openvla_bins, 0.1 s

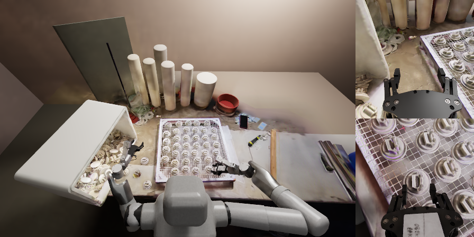R 269 375 1031, -61 23 76, 45 -69 57, 41. L -305 184 1048, 25 -58 78, 97 21 -15, 70. Camera 1158, 1 -63 -78

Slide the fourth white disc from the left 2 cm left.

126 129 133 128 128 128 151 128 128 128 128 128 128 255
